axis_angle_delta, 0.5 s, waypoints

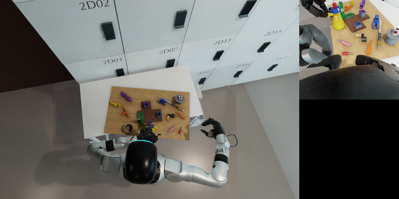R 238 -318 156, 15 81 -57, 97 -23 -8, 24, tips -27 70 135, -27 100 127, -55 42 57. L 193 -14 93, 51 -8 -86, -15 -99 1, 25, tips 26 65 128, 31 99 127, 56 43 50. Camera -14 -21 1181, 36 2 -93, 8 -100 1

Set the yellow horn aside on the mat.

right position: 0.0 0.0 0.0; rotation: -0.80 -0.59 0.11 0.1; gripper: 3.0; thumb: 0.0 0.1 0.0
left position: 0.7 -0.1 -1.1; rotation: 0.03 -0.01 1.00 0.6; gripper: 3.1; thumb: 0.0 0.1 0.0; index: 0.0 -0.1 0.0
